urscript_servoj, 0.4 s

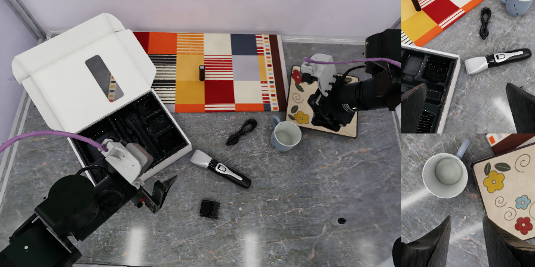R joints 0 109 103 -67 -26 -56, 406 -255 166, 26 44 -86, 87 -50 0, 35. L joints -36 52 39 -6 3 1, 260 103 213, 73 -61 -32, -64 -77 0, 86. Camera 129 8 757, 35 2 -94, 4 -100 0
servoj([-0.0063, 1.9059, 1.7957, -1.1685, -0.4465, -0.9752]) # right
rq_move(151) # right
servoj([-0.6338, 0.9011, 0.6764, -0.0976, 0.0588, 0.0176]) # left
rq_move(2) # left

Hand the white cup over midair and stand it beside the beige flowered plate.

servoj([-0.0088, 1.8982, 1.7944, -1.1607, -0.4479, -0.9756]) # right
rq_move(150) # right
rq_move(1) # left
